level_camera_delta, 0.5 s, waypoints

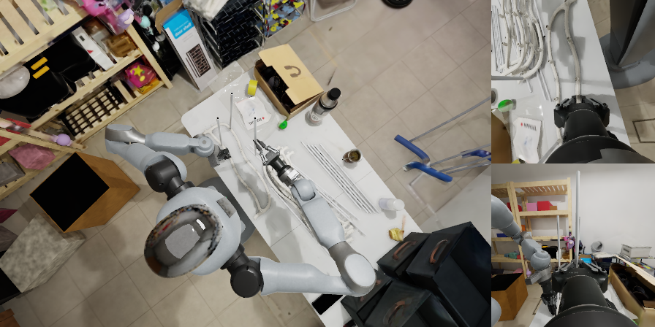R 42 1049 235, -65 12 75, 76 2 65, 10. L -92 1385 210, 36 93 -3, -86 33 -38, 14. Camera 1401, 0 99 13, 100 0 0

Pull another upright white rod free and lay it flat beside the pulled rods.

R678550458455505453490 L494505499499500502486
